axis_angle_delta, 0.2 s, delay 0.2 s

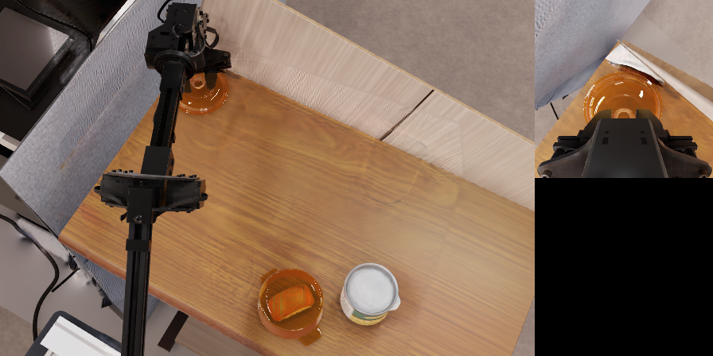R 463 217 32, 8 4 -100, 65 -76 3, 22. Camera 30 -145 870, 37 21 -90, 49 -87 0

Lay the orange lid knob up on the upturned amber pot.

position: -2.6 -3.3 3.6; rotation: -0.36 0.89 -0.27 3.5; gripper: 0.0
